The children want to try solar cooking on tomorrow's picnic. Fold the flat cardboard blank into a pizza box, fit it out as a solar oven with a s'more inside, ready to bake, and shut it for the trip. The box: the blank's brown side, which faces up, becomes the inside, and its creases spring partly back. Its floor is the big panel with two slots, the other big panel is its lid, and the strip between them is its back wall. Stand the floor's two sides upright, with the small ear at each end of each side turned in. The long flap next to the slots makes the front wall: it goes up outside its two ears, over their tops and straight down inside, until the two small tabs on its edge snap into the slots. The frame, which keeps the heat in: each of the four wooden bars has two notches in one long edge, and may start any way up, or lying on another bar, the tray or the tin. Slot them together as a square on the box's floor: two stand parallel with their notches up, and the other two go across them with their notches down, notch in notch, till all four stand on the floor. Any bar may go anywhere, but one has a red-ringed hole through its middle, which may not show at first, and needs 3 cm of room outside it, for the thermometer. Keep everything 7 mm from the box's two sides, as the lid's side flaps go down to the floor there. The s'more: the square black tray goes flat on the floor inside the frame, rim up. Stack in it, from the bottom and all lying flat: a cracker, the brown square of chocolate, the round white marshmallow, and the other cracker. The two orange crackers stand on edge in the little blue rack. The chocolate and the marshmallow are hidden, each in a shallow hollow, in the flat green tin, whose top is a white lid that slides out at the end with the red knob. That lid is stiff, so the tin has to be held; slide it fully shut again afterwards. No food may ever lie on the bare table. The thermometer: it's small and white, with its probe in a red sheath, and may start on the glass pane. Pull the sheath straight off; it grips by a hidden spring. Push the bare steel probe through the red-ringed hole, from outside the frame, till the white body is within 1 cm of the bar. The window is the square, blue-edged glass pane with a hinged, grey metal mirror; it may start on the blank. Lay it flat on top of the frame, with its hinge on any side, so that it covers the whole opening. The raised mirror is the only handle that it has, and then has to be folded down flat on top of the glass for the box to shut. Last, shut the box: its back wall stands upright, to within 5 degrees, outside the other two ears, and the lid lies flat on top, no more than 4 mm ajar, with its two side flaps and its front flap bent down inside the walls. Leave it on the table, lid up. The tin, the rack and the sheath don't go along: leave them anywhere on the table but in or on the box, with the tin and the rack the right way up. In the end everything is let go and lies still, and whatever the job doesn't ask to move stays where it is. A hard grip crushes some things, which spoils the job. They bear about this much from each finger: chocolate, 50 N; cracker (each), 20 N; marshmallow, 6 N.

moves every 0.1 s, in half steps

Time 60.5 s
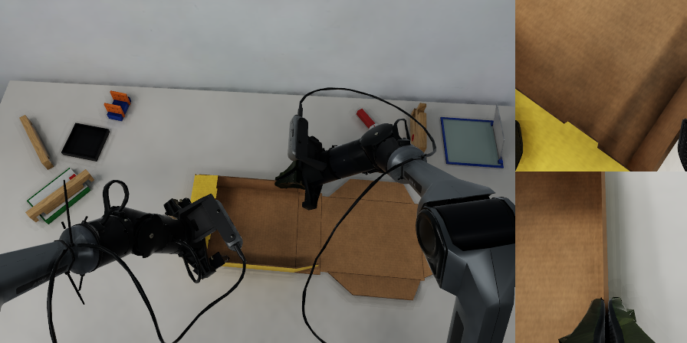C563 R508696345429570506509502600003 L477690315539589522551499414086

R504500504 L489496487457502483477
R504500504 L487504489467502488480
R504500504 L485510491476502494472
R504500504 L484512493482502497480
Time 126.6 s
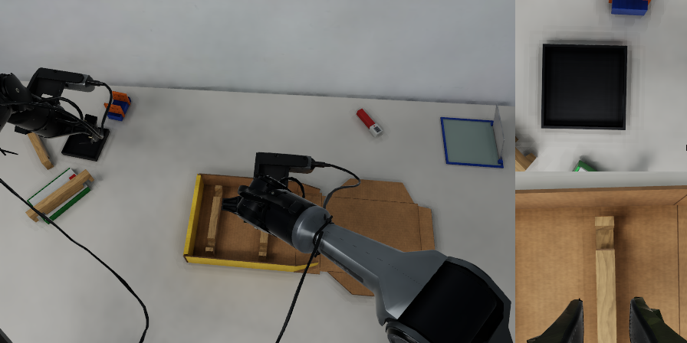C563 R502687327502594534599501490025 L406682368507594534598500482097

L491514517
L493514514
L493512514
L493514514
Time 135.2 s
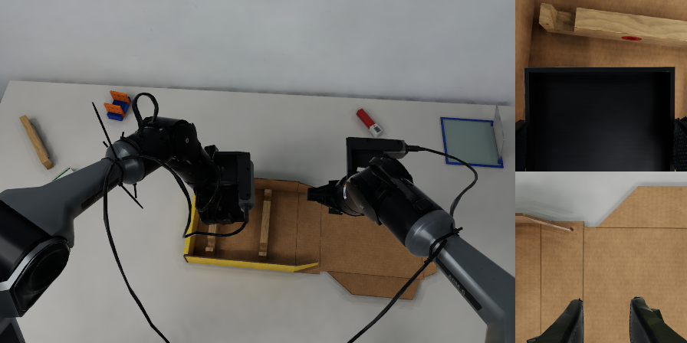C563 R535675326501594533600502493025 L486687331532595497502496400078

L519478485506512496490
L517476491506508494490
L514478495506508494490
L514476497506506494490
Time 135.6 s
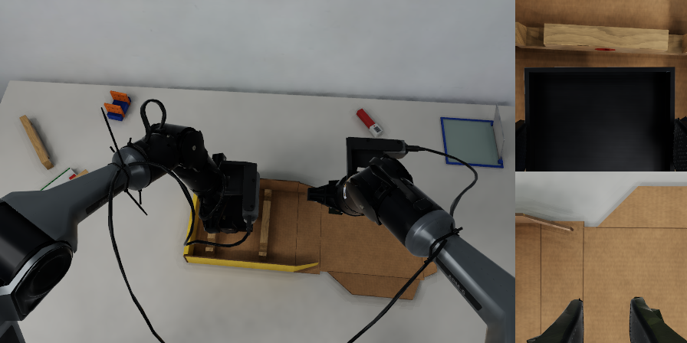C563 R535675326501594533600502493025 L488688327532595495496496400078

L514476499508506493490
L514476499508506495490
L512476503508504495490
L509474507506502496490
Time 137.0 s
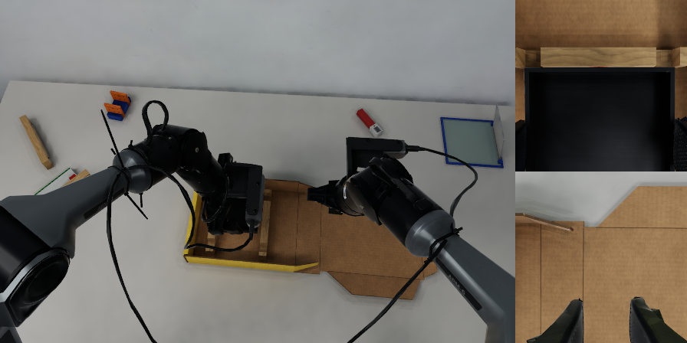C563 R535675326501594533600502493025 L491685326534594496492499400078

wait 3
L498522500
L498540500
L498552500
L496548496
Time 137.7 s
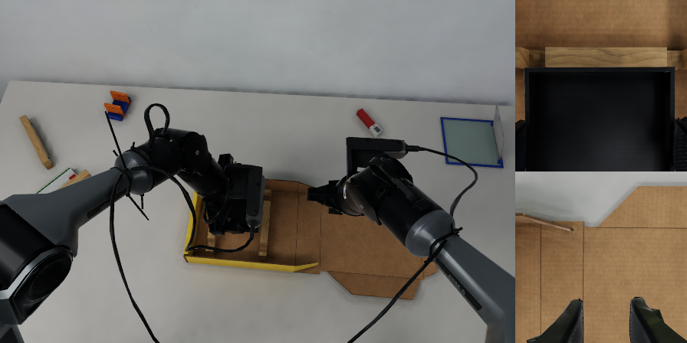C563 R535675326501594533600502493025 L491688327535594498492500400078

L496546494
L496542494
L496540494
L496540494
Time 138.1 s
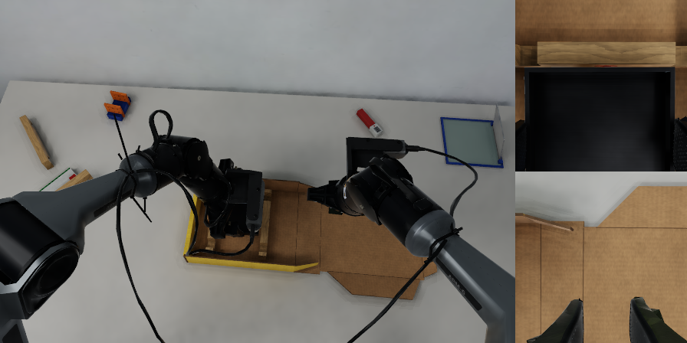C563 R535675326501594533600502493025 L491693327535594498492500400078

L496536494
L493536492
L493536492
L493534492
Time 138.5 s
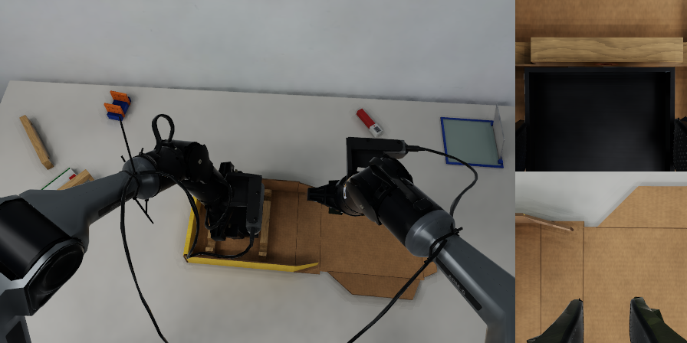C563 R535675326501594533600502493025 L491696327535594498492500400078

L495528492
L495522492
L495520492
L493518492
L493518492
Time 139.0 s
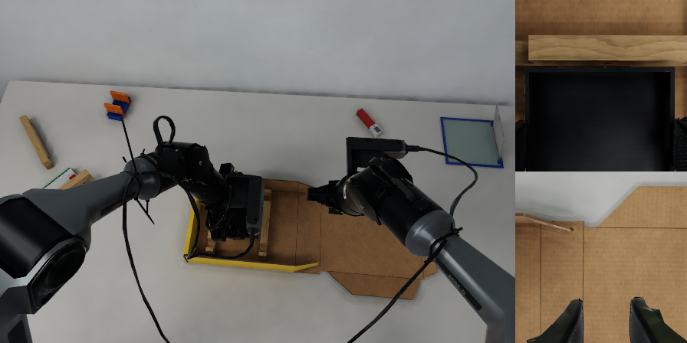C563 R535675326501594533600502493025 L491697327535594498492500400078

L493518492
L495516492
L498510496
L498504498
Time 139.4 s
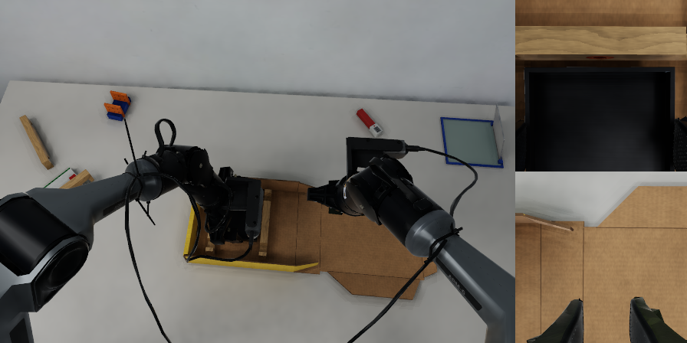C563 R535675326501594533600502493025 L490699326534594496492499400078

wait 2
L500506500
L500510500
L500510500
L500512500
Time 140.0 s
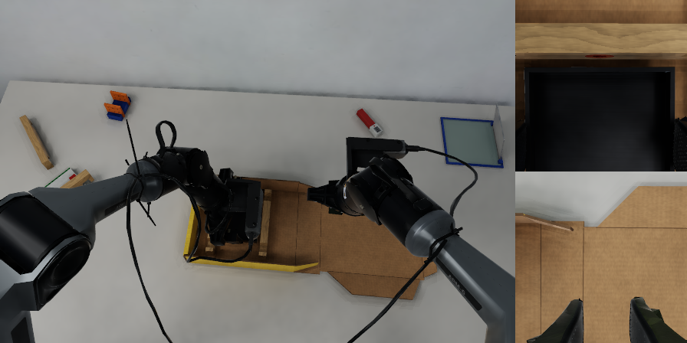C563 R535675326501594533600502493025 L490700326534594496492499400078

L500514500
L500512500
L500512500
L500514500
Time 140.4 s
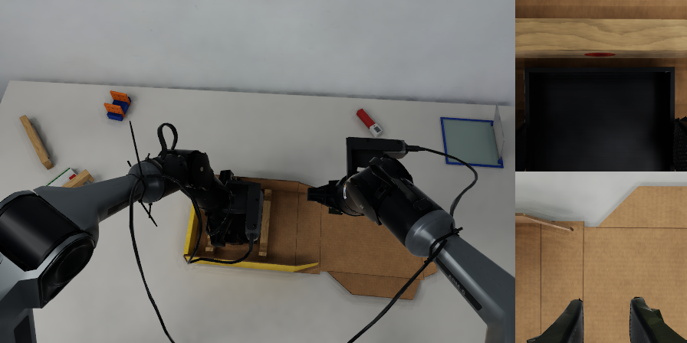C563 R535675326501594533600502493025 L490702326534594496492499400078

L500512500
L500506500
L500506498
L498506498
L498506498
L500506498
L500506498
L498506498
L498504500
L498504500
L498504498
L500504500
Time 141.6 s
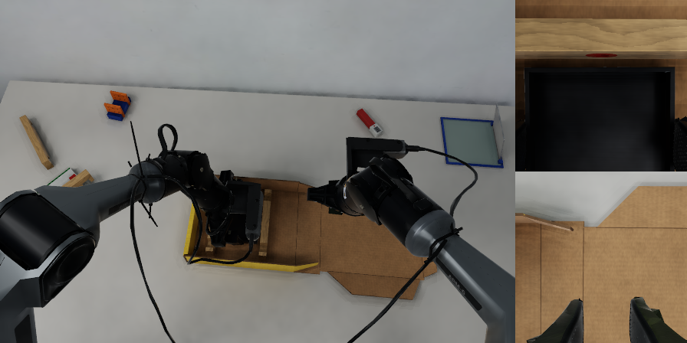C563 R535675326501594533600502493025 L491702326534594496492499400078

L500504500500500498514
L498504500500500498512
L500502498500500500507
hold
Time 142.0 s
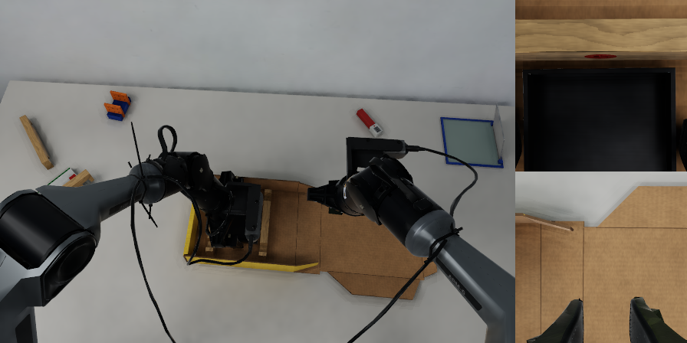C563 R535675326501594533600502493025 L491703326535594497492500400089

hold
hold
L498472498
L498444498
L481414511500496500500
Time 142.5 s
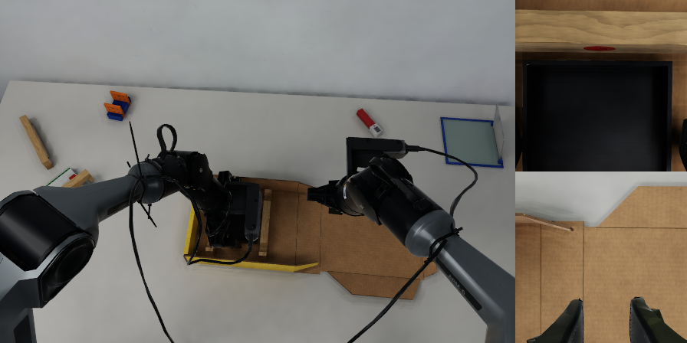C563 R535675326501594533600502493025 L490702326533594496493499400089

L468388528502492498500
L451398541504486498500
L439418544504484500500
L435438540502484502500
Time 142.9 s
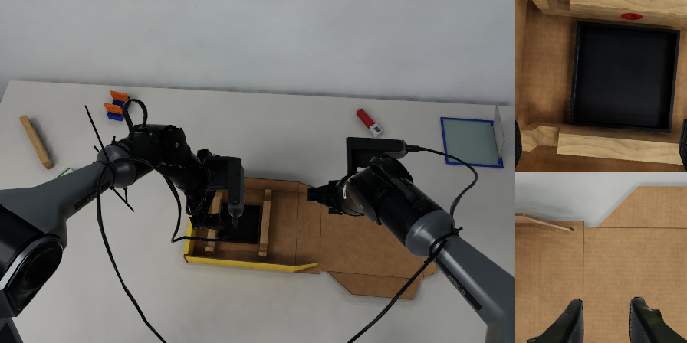C563 R535675326501594533600502493025 L480689332533595499503498400089

L430446539502482502492
L428448537504482502492
L428450535504482502500
L426454533504482502500
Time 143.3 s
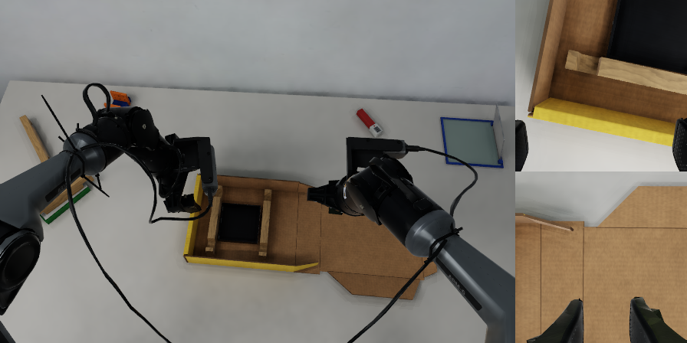C563 R535675326501594533600502493025 L468685338530595502515497401081

L424458529504482502500
L424458529504482502500
L421460525504480504493
L419462521502480504493
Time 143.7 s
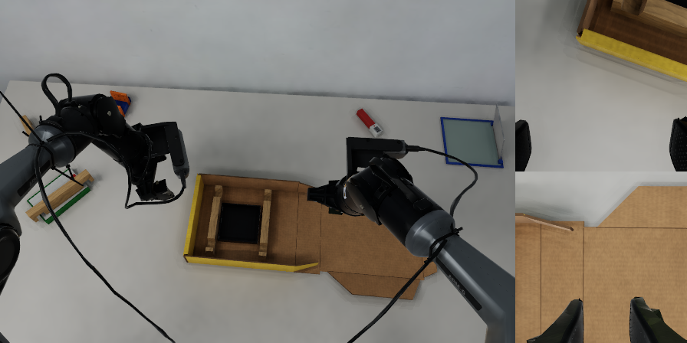C563 R535675326501594533600502493025 L456683342528596505526498403078

L419462521502480504500
L419464515502480504500
L418462509502480504500
L418462507504480504500
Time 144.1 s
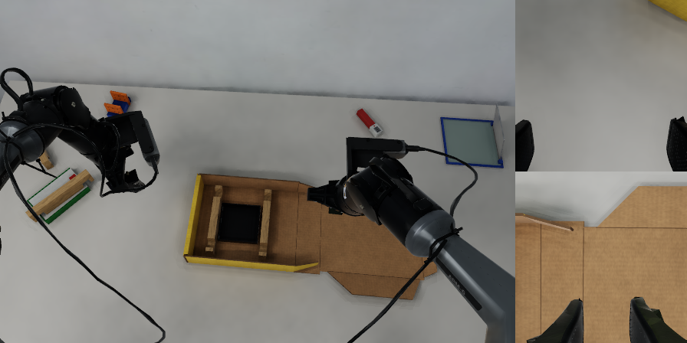C563 R535675326501594533600502493025 L439680345524597508540498408075

L416466502502480504493
L416470498502480504493
L415474492500480504500
L417478487500478504495
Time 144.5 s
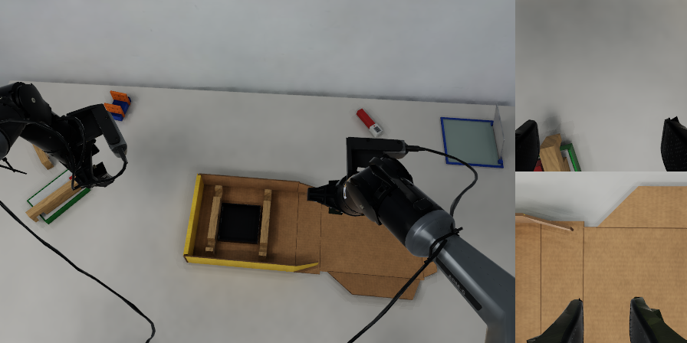C563 R535675326501594533600502493025 L424678345520597511552499415068

L417482485498478504500
L423484485498480504500
L447482487500488504500
L457486485500490504500
